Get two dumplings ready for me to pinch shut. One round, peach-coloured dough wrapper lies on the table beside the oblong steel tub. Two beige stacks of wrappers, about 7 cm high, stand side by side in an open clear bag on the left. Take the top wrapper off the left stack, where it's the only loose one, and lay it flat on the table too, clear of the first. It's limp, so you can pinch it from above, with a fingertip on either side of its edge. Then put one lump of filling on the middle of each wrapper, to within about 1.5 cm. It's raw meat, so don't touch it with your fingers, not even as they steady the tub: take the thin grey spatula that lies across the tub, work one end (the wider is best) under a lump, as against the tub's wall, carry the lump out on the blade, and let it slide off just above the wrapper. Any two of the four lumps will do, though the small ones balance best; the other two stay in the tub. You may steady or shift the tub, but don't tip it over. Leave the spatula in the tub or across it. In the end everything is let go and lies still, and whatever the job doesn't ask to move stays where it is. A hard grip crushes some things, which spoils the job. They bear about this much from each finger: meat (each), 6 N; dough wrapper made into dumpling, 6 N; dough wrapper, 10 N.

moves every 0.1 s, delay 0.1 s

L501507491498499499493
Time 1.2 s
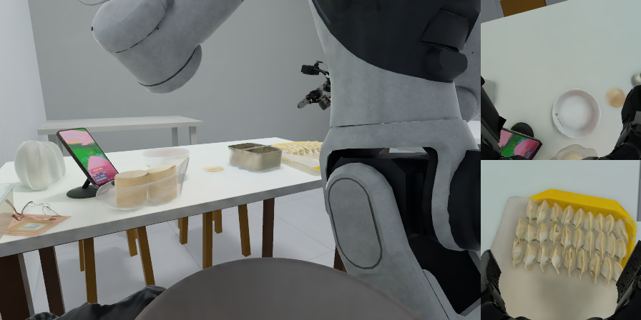C513 R566516533450560563578499563121e639506433 L435474460476555580597505525120e470484349

L501515482497499499493
L502522474496498498482e511494470
L503524471495498498485e512491465
L502525469494498498491
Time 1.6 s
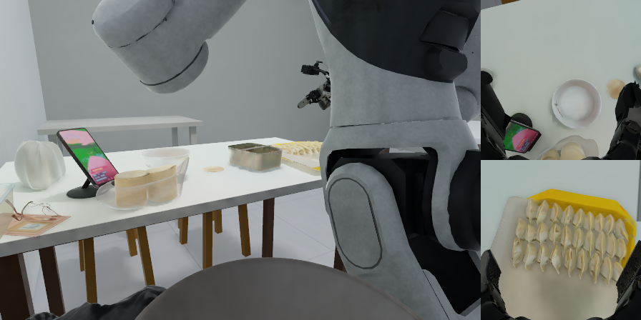C513 R566516533450560563578499563121e639506433 L436480453476558578596504527106e474483343

L502525469495498498485
L502525469495498498486e519494472
L502525469494498498491e517490471
L502516480496499499500
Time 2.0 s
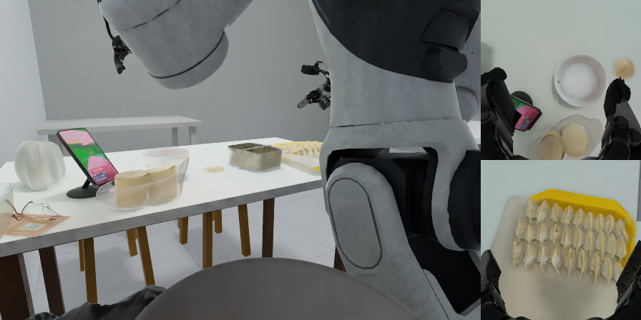C513 R566516533450560563578499563121e639506433 L437489441475564573596503529088e481482332

L502516481497498498486
L502519475496498498486
L502524469494498498491e520491478
L502516480496499499500e510489482
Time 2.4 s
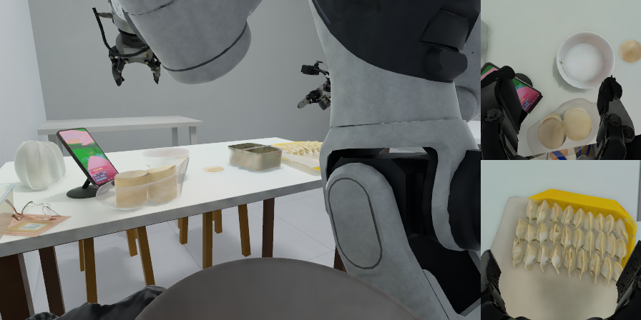C513 R566516533450560563578499563121e639506433 L437497432475568569595503531075e487480326

L502516480496499498486
L502519476496498498486
L502524470495497498491
L502516480497499499500
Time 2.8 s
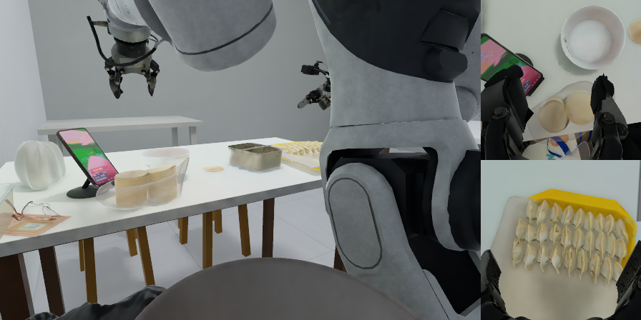C513 R566516533450560563578499563121e639506433 L438504423475573564594502533062e493478320

L502515480497499498485
L502519475496498498485e515491487
L502525469495497498491e519490486
L501516479496498499500
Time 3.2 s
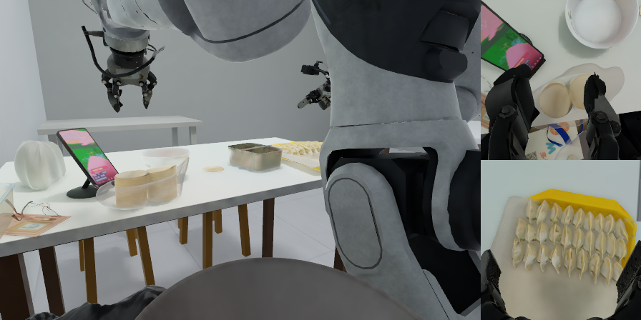C513 R566516533450560563578499563121e639506433 L439511414476576560594502535047e499476316

L501515481496498498486
L501516479496499498486
L501518477496498498491
L501514482497498499500
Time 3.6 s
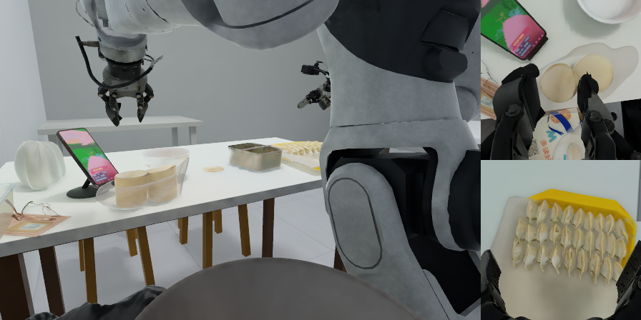C513 R566516533450560563578499563121e639506433 L439517406477580556593502537034e504474313

L501511486
L501509489498499499493
L500507490498499499493
L500506491499500500495
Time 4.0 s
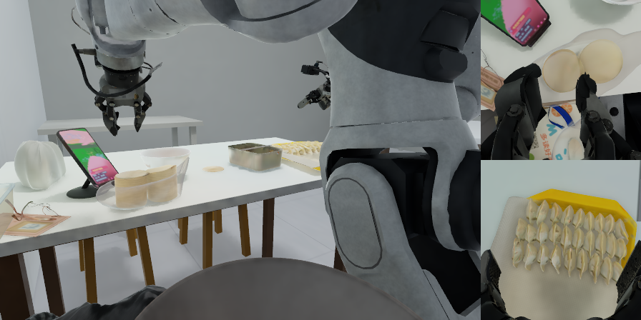C513 R566516533450560563578499563121e639506433 L440521401477581553593502538030e508473312

L500506492499500500500
L500505493
L500505493499499499500
L500505493
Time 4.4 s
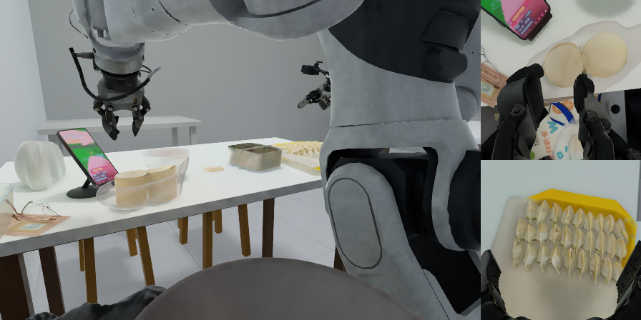C513 R566516533450560563578499563121e639506433 L440523399477582553593502538027e509472311

L500504495
L500502497
L500501498
hold
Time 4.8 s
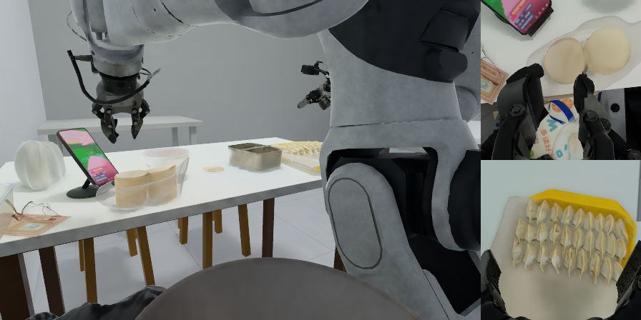C513 R566516533450560563578499563121e639506433 L440524397477582552592501539027e509472311

hold
L498506501497504500500
L496512504496508499500
L493521508494513499500
L491527510493517498500
L490529511493518498500
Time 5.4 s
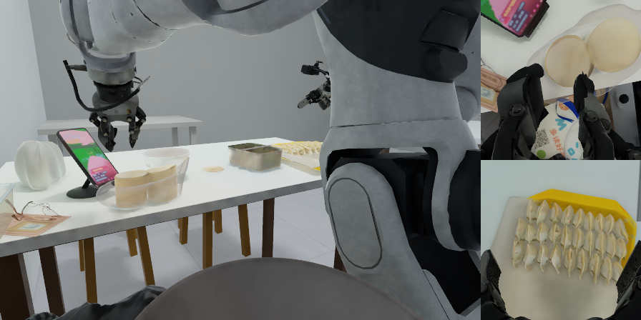C513 R566516533450560563578499563121e639506433 L438531399485586549597503525027e501471312

L489528511493516498500
L493526507496510499500
L497524504498504500500
L501518501
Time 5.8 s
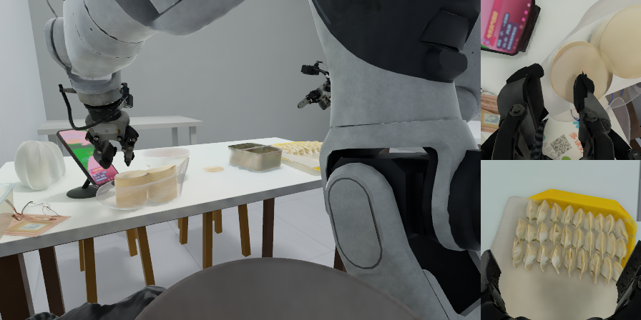C513 R566516533450560563578499563121e639506433 L435541401495590544600503507027e488471317

L501510502
L500504501501500500495
L501501501501500499495
L501500501500500499495
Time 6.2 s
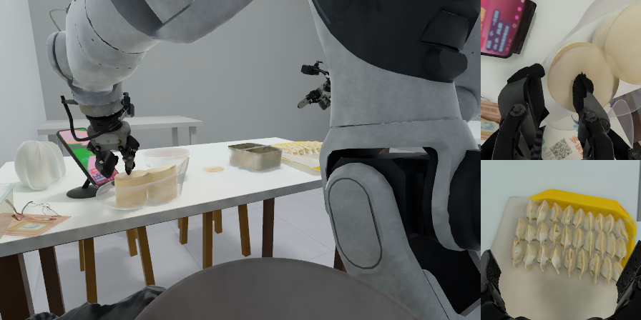C513 R566516533450560563578499563121e639506433 L435545402495590544600502507025e488472318

L500500500500500500495
L499500501500500500495
L500500501500500500495
L500500501500500500495
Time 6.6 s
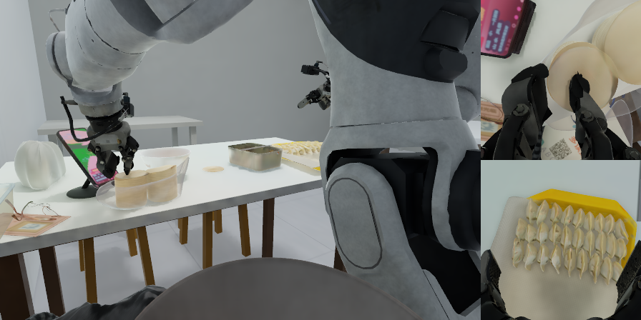C513 R566516533450560563578499563121e639506433 L435545402496590544600502507018e488472318

L500500500500501500495
L500500500500501500495
L500500500500500500495
L500500500500500500495
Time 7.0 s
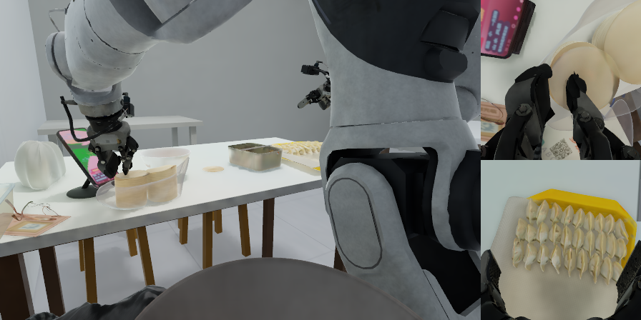C513 R566516533450560563578499563121e639506433 L435545402496590544600502506012e488472318

hold
hold
hold
hold
L501491501
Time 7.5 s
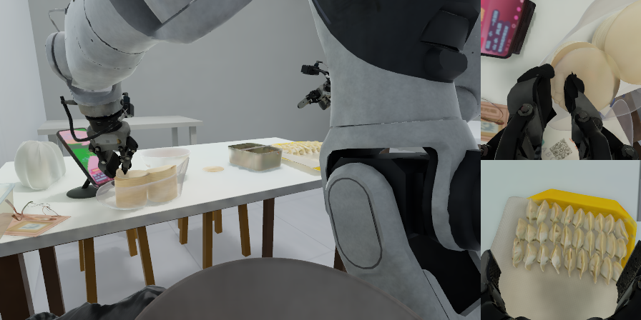C513 R566516533450560563578499563121e639506433 L435545402496590544600502506009e488472318

L501483501
L500469501
L502461502
L502458503
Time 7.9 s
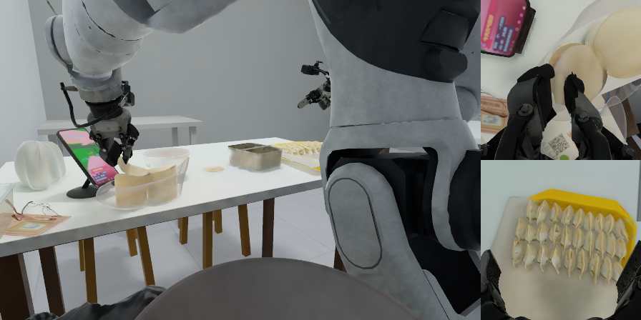C513 R566516533450560563578499563121e639506433 L436537402497590544600500506009e487470316

L503460503
L502468502
L501475501
L500487499e495488496
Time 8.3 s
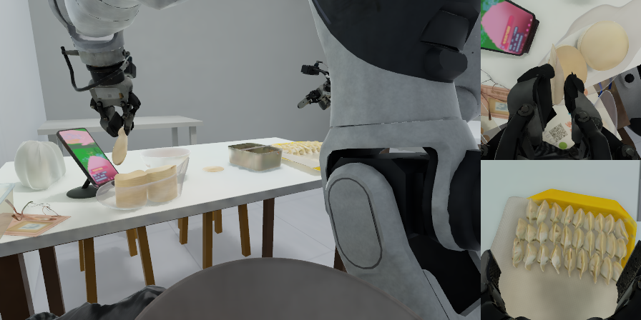C513 R566516533450560563578499563121e639506433 L437522404496590544600501506009e485466315

L499495499e496490496
hold
hold
R497501498500496500500 L508500507
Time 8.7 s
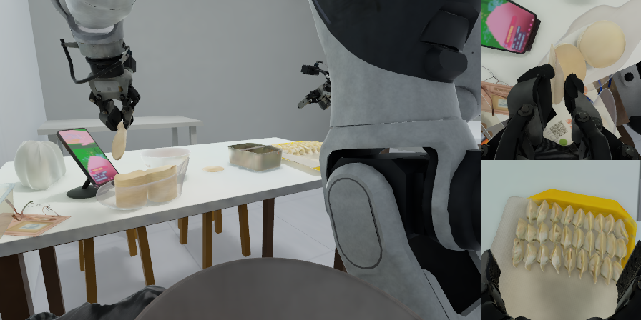C513 R566516533450560563578499563121e639506433 L437520404496590544600501506009e484463314

R493502495500492499500 L517500514
R492503495500490499489 L526500520
R490502494500488499489 L529500523e491494502
R491502495500488499492 L529500523e488492503
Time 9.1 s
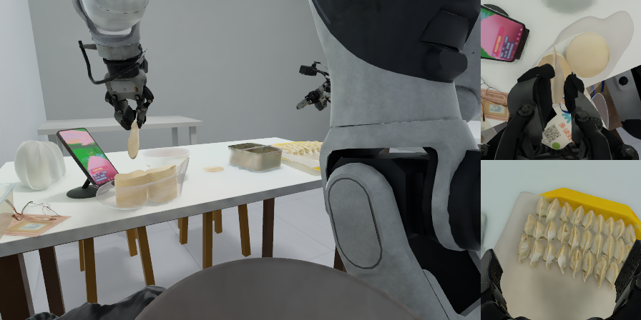C513 R562517530443560556569499572115e641506435 L444520410496590544600501507009e483463314

R492502495500488499491 L529501521
R491503495500488499492 L530501522
R491502495500488499495 L530500524
R490502494500488499492 L530500524
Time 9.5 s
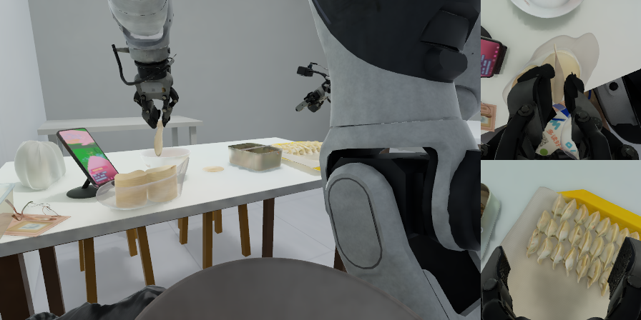C513 R558518527435561545555498583104e644505439 L456521418496590544600501507009e478462317

R489503494500488499492 L530500524
R489504493500487499495 L530500524e474492518
R490503493500487499491 L530500524e471491522
R490502494500488499492 L530500523
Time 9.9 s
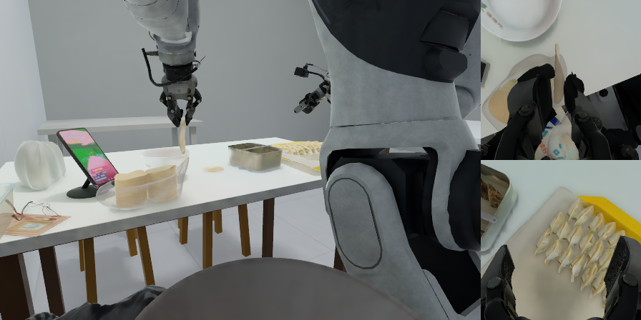C513 R553519524428562532539498592095e645503444 L467521428496590544600501507009e470461323

R490503494500488499495 L530500524
R489503493500487499492 L529503525
R489503493500487498492 L529505524
R490503494500488498495 L529506523
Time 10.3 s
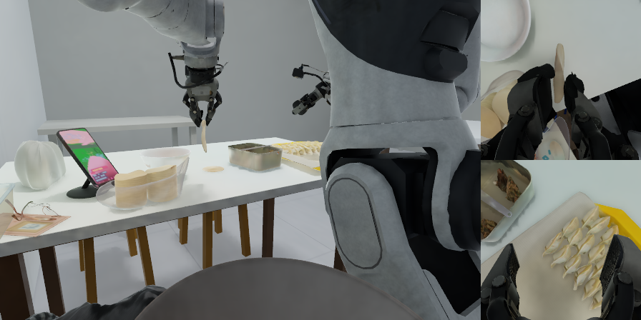C513 R548520521424563518522498598085e645502450 L478522437495590543600502507009e462463334

R489503494500487499491 L528510523
R489503494500487499492 L528514523e501525531
R490503494500488499495 L527515521e501520531
R490503493500487499492e502489523 L524518520
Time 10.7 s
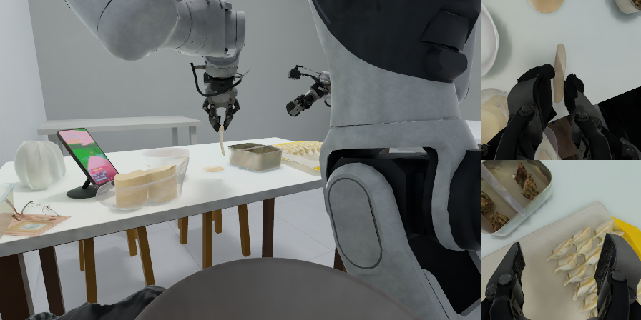C513 R543521517423564504503498600075e644500457 L489527445496590544600502507008e463474345

R489503493500486499492e503486526 L524522519
R491503495501488498495 L521522515
R489503494501486498491 L515526512e505511516
R486504491500483499492 L511531511e505509514
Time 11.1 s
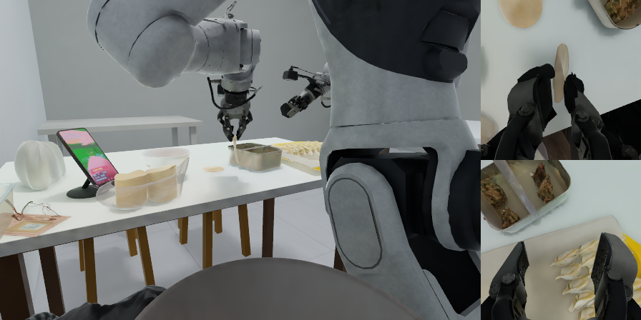C513 R539522514425565489484498599066e643495465 L497535452496590544600502506008e467482354

R490502495500489499495e498485523 L506523506
R488502494500489499492e498482525 L500523502
R489504492500484498492 L494529502
R485504490500481498487 L491533497
